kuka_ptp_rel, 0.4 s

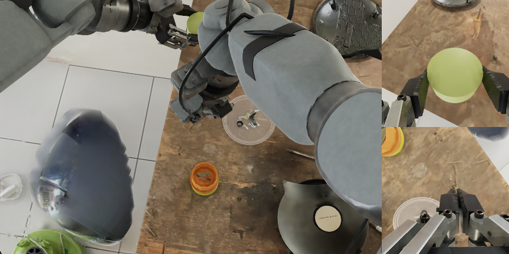R joints -129 -70 61 78 36 13 -46, 537 -138 84, 3 12 -99, 70 71 10, 6. L joints -8 -77 51 -46 -52 20 36, 708 -114 107, 31 -70 -64, -92 -40 0, 55. Camera 202 -161 960, 33 4 -94, 13 -99 0

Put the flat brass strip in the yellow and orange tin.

R: PTP_REL {A1 7.48, A2 -0.06, A3 -6.26, A4 15.06, A5 22.02, A6 -21.39, A7 9.42}
R: GRIP(0.0)
L: GRIP(43.3)
